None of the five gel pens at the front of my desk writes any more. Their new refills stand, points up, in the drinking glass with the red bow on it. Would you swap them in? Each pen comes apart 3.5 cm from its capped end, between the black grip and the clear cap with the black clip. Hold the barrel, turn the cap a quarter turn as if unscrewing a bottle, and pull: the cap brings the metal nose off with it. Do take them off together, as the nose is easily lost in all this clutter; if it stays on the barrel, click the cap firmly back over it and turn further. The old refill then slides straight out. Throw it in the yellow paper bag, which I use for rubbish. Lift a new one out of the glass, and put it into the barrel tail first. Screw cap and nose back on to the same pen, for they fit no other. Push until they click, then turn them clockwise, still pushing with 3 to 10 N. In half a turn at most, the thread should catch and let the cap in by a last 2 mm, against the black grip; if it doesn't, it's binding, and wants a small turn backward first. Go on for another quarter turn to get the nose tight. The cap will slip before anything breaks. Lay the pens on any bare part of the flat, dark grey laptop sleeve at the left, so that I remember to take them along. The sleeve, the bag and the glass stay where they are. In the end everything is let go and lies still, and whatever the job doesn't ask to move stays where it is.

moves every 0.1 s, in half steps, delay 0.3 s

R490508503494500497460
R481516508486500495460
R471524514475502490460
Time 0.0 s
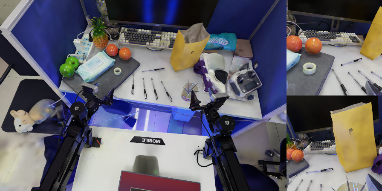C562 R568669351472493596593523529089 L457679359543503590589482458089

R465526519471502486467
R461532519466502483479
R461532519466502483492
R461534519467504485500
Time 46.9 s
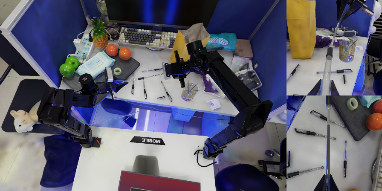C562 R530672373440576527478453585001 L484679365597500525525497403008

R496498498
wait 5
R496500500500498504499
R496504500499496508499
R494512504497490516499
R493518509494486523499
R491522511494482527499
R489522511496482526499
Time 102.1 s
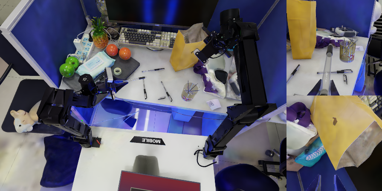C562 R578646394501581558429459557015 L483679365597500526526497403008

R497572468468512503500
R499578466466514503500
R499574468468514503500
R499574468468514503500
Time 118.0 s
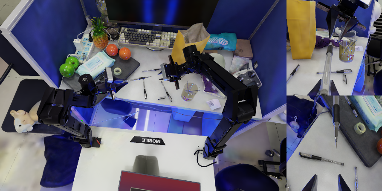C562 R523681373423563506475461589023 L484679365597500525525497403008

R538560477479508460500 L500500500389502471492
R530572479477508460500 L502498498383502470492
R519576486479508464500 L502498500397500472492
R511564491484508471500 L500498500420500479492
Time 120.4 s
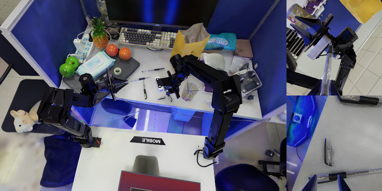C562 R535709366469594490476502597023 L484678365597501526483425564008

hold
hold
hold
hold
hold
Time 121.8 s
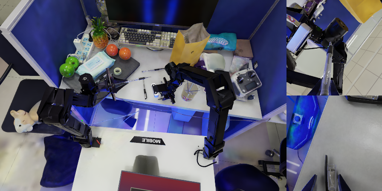C562 R531722363470595488476504597023 L484677365597500526483425564008

R498500504502502500476
R498500502502502500487
R498500502502500500487
R498500502502500500487
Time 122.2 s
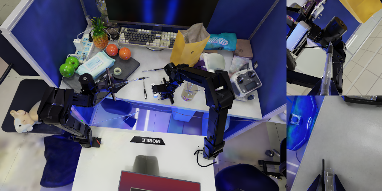C562 R531723364469595489477503597013 L484677365597500526483425564008

R504480504
R510462505504500502490
R511430507516500505490
R509408507527498508490
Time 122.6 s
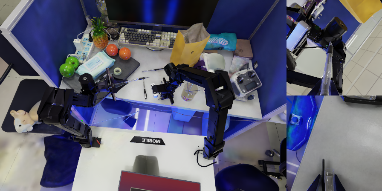C562 R531723364470595490477503597013 L484677365597500526483425564008

R502410506535498509490
R496422504537498511490
R491426507537498511490
R489424511539498511490
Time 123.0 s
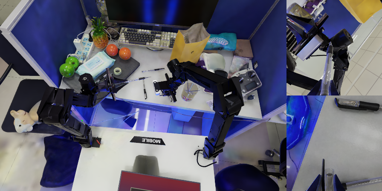C562 R532711365467594500477491597013 L484677365597500526483425564008

R486416519539498511490
R480410526539500511490
R468412547529500510490
R457416564519500506490
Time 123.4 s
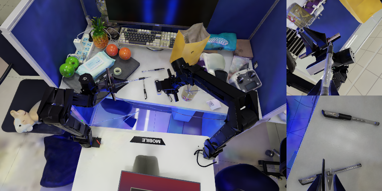C562 R531698365461590521477468592013 L484677365597500526483425564008

R464448547506502503490
R477482516
R486494501
R486490503
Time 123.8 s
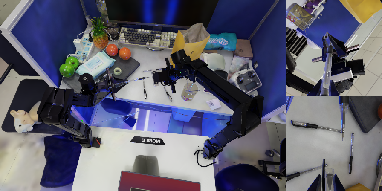C562 R524683374456583535478452585013 L484677365597500526483425564008

R484488505
R484490505
R488492505
R494492504
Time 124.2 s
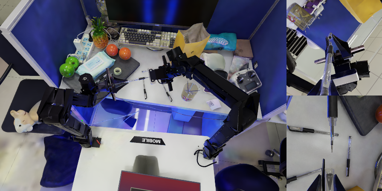C562 R521682375457583534478453586013 L484677365597500526483425564008

R498492504
R498492504
R498492504
R498492504
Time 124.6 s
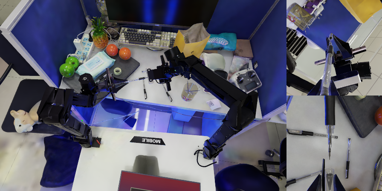C562 R519682375457584534478453586013 L484677365597500526483425564008

R500494504
hold
hold
hold
hold
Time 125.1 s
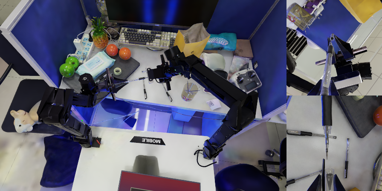C562 R519681375457583535478453585013 L484677365597500526483425564008

R500504498500498498490
R498506496
R496506496
R494504497
R488504495
R484502495
R482500496
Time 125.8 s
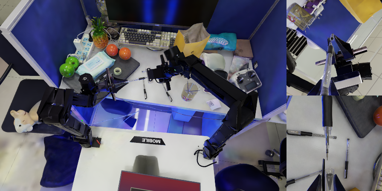C562 R518681375457583535478453585013 L484677365597500526483425564008

R482498498
R488498499
R488500501
R486498501
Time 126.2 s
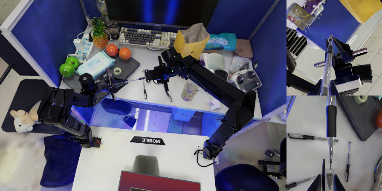C562 R516682374457584534477454586013 L484677365597500526483425564008

R488498501
R490498501
R490498501
R492498501
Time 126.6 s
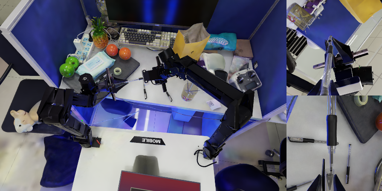C562 R514682373458584534477454586013 L484677365597500526483425564008

R494498500
R498496502
R498498502
R498498502
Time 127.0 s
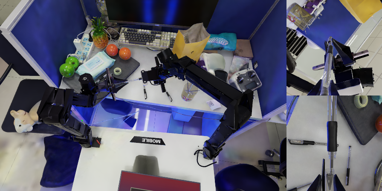C562 R513682373458584534477454586013 L484677365597500526483425564008

R498498502
hold
hold
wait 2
R492500499
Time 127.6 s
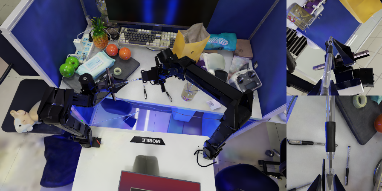C562 R513682373457584535477453585013 L484677365597500526483425564008

R486498497
R480498496
R480498496
R471496488499494506490
R464492483499490510490
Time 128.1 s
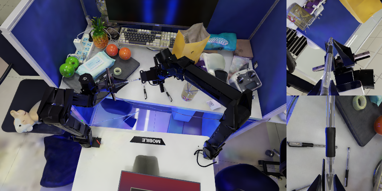C562 R510681373457583535477453585013 L484677365597500526483425564008

R450488476497484516490
R437484469494480521490
R439484469494480521490
R435482463492478523490
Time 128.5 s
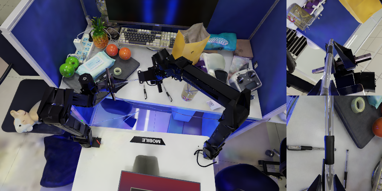C562 R509681372458583536477452585013 L483677365596500526483425564008

R428478458492474527490
R428478458492474527490 L504502498
R428478458492474527490 L504502498
R430478458492474527490 L504502498
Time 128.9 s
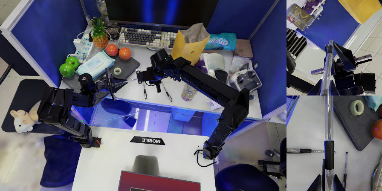C562 R507681372457583536477451584013 L483677365596500527483425563008

R430478458492474527490 L504502498
R432478455490474525490 L506500498
R441480461492476523490 L506500498
R447482462492478521490 L506502498
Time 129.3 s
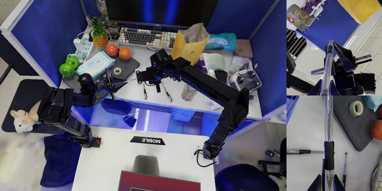C562 R507681373456582536477451584013 L483677365596500527482425563008

R451484466492480519490 L506502498
R455486468493482517490 L506500498
R461486471493484515490 L506500498
R466488473493486513490 L506500498
R468490475493486513490 L506500498
R468490475493486513490 L506500498
R466488475495486512490 L504500498
R466488475495486512490 L504500498
R466488475495486514490 L504500498
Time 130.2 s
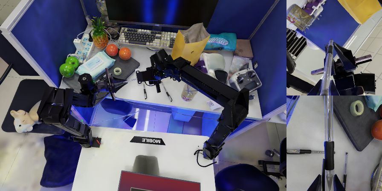C562 R507681372456583536477451584013 L483677365596500527482425564008

R466488475495486512490 L504500498
R466488475495486512490 L504500498
R466488477495486512490 L504500498
R466488477495486512490 L504500498
R466488475493486513490 L504500498545502512492
R464488475491486511490 L504500498592502524492
R464488475491486511490 L504500498623502532492
R464490475491486513490 L504500498631502535492
R464490475493486515490 L504500498635502535492
R464492475493486515490 L504500498635502535492
R466492475493486513490 L504498498635502535492
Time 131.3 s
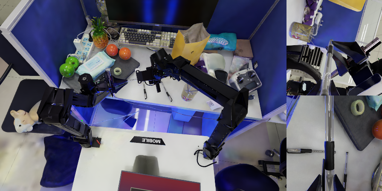C562 R507681372457583535477452585013 L483678365596500526498400508008

R466492473493486513490 L504498498635502535492
R468494473493486513490 L504498496637502535492
R468494473493486513490 L504496496638502537492
R468494475493486513490 L504496496592502524492
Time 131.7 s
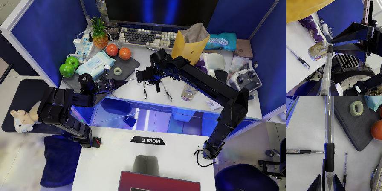C562 R506681373457583536478452585013 L483679365596500526516420442008

R468494475493486513490 L506496496545502510492
R468494475493486513490 L506496496516502503492
R468494475493486513490 L506496496508504501492
R468494475493486513490 L506496496506504501492
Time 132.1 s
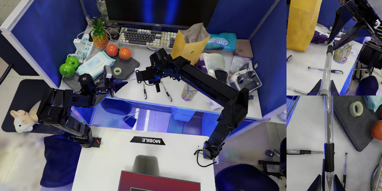C562 R506680372457583536478452585013 L483680366596500527526475407008

R468494475493486513490 L506496496
R468494475493486513490 L506496496
R468494475493486513490 L506496496
R468492475491486511490 L506496496551504512492
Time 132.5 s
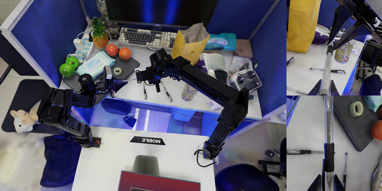C562 R506681372457583536477452585013 L483680366596500527526478406008

R466492475491488511490 L504496496596504524492
R466494475491488511490 L504496496627504532492
R466496475491488511490 L506496496633502535492
R466494475491488513490 L505496494638504537492
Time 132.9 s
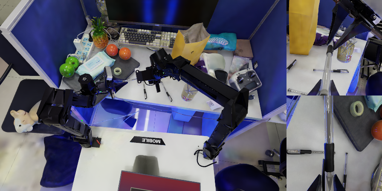C562 R506680372457583535477452585013 L483680366596500527527503404008

R466494477491488513490 L505498494638504537492
R466494477493488513490 L505498494636504537492
R466494477493488513490 L505498494635504535492
R466492479493488515490 L505498494588504523492
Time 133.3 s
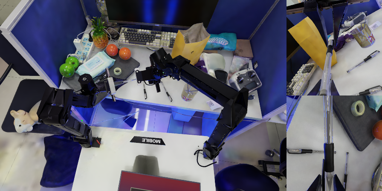C562 R506680372458584535477453585013 L483679367596501527519568429008

R466492479493488515490 L505498494543504510492
R464492479493488515490 L505500492514504505492
R464492479493488515490 L505500492506504501492
R464492479493488515490 L505500494
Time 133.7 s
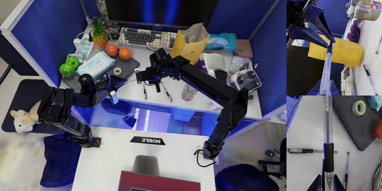C562 R507681372458584534477453585013 L482679367596501527503599485008

R466492479493488515490 L505500494
R466492479493488515490 L505500494
R464492479493488515490 L505500494
R483496489497494508514 L505500494
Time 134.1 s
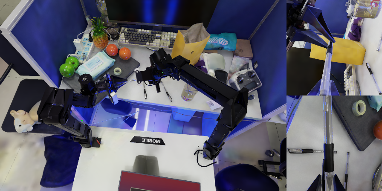C562 R507681372458584534477453585013 L482678367596501527502599489008

R502500500500500500511 L505500494
R522492500500500500508 L505500494459504489492
R559490511502506496500 L500500496418502479492
R581486511500510496500 L500500498395502473492
R587490509498512498500 L500502498393502473492
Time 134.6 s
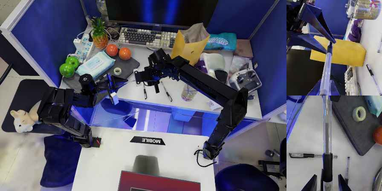C562 R505680370455583533476454585024 L483678367597501526503599484008

R569496504496510498500 L498500498420500479492
R538510499492520501500 L498502498414500477492
R516522495488532503500 L498500498400500474492
R506528496486542503500 L500502498385500471492
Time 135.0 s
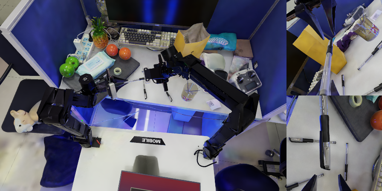C562 R517677372456583535481453586024 L483679366597500525516576437008

R504526500488546503500 L500502498381500470492
R502528500490546505500 L482508505420494483492
R502532500488548505500 L465512513460488497492
R502528502488546505500 L445522519481482512492
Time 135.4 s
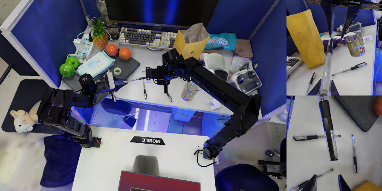C562 R518680371461584537500460591024 L484679365597500525525514404008

R502526502490544503500 L435528519485480517492
R506524503492534501500 L447526512487484515492
R506524503492532501500 L447528512487484515492
R506526503492536503500 L437528515487482517492
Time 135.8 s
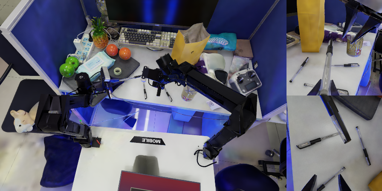C562 R515685369467585540525467591024 L475681369593508536536497407008

R506522501494532500500 L443526515489484515492
R506522501494532500500 L443528513489482515492
R506524501492536501500 L437528517489480517492
R506522503492532501500 L443524515491482517492
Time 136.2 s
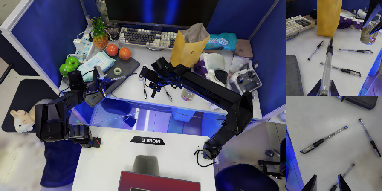C562 R513688368471587541541472587024 L464686372587520545547494412008

R506520503494532500500 L443526513489484517492
R506520501494536500500 L435528515487480517492
R506520501494532500500 L443524515489482515492
R508520501492534501500 L443524515489482515492
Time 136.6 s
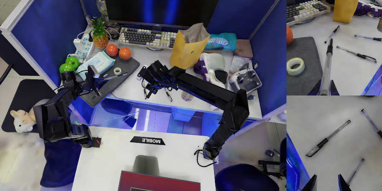C562 R512691367476588541556478580024 L453690375579531553557495418008

R508522503492536501500 L437524517489480515492
R508520501494532499500 L445522515491484513492
R508522501492534499500 L457518510493486511492
R506524501492540501500 L461516509493488511492
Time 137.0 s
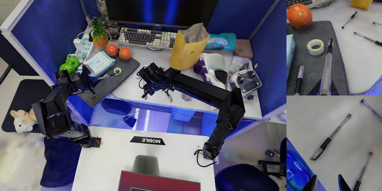C562 R510694366480589541568483571024 L443694378569542559567496426008

R506528500490546501500 L472510506495492506492
R506530498490546501500 L488504501
R506528498490548503500
R506526500490544501500
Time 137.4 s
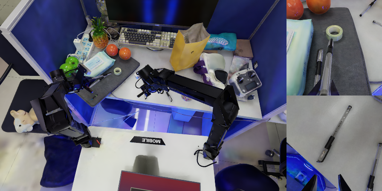C562 R508699365486591538583491554024 L434698381559550563574498433008

R510518501494532499500
R512514503496526496500
R512514503496526496500
R512516503496526496500
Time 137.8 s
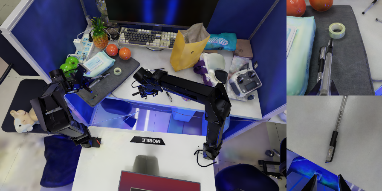C562 R505703364490593534594497534024 L434698381559550563574498433008

R514516503498524496500
R512514503498524496500
R512514503498524496500
R514510505498516494500
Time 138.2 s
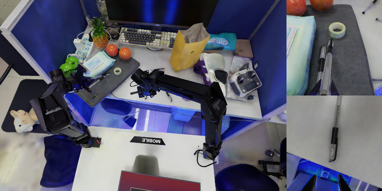C562 R504705363493595532598500522024 L434698381559551563574498433008

R517506507500510494500
R519502506501504494500
R519502506501504494500
R519502506501504494500
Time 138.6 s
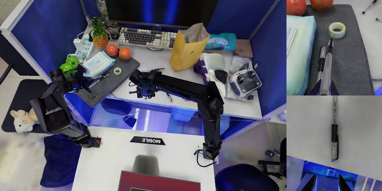C562 R504707363494595530599502513024 L434698381559551563574498433008

R517502507501504494500
R514502505503502494500
R510502503
R506500503
hold
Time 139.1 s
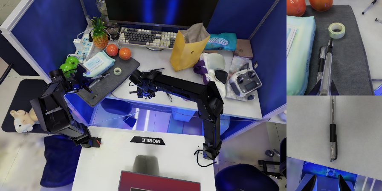C562 R505707363495595530599501512024 L434698381559550563574498433008

hold
hold
R497522508 L500516500
R495546516500502500500 L500532500
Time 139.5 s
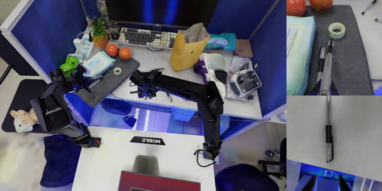C562 R506707363497595531599499512024 L434698381559550563574498433008

R494570523 L493550493
R494576525 L487556487
R492552519 L489540489
R491534515 L487548489496498504492
R493528511 L487562487493496507492
